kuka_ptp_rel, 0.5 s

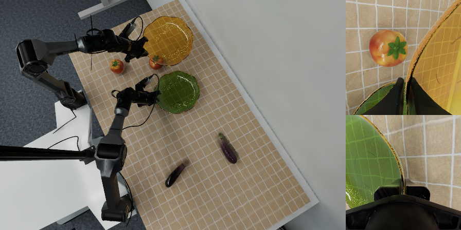R joints 58 139 -112 -36 58 -9, 376 93 31, 53 -9 -84, -84 9 -54, 4. L joints -2 94 -70 4 36 -98, 427 286 174, 56 3 -83, 83 4 56, 3. Camera 312 -214 942, 11 21 -97, 88 -47 0

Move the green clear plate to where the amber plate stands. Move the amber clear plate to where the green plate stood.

R: PTP_REL {A1 0.07, A2 1.06, A3 0.27, A4 -0.83, A5 -1.02, A6 1.37}
R: GRIP(0.0)
L: PTP_REL {A1 -0.09, A2 -0.01, A3 0.08, A4 0.47, A5 0.02, A6 -0.61}
L: GRIP(0.0)
